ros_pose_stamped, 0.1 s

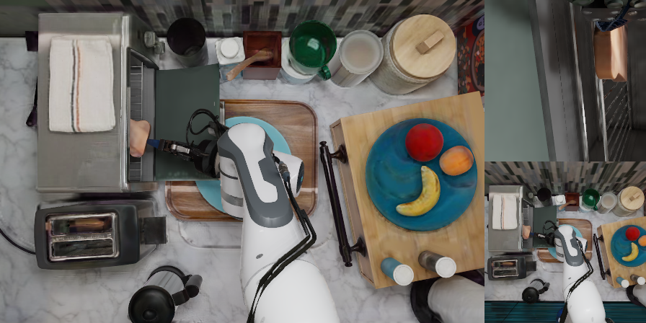R 588 261 120, 24 88 -42, 11 40 91, 0. Camera 499 49 1082, 4 0 -100, -1 -100 0
pose: {position: {x: 0.5877, y: 0.2609, z: 0.1198}, orientation: {x: 0.112, y: 0.834, z: 0.535, w: 0.072}}
gripper: {position: 0.0000}

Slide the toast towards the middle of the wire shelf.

pose: {position: {x: 0.5955, y: 0.2819, z: 0.1190}, orientation: {x: 0.113, y: 0.835, z: 0.534, w: 0.071}}
gripper: {position: 0.0002}
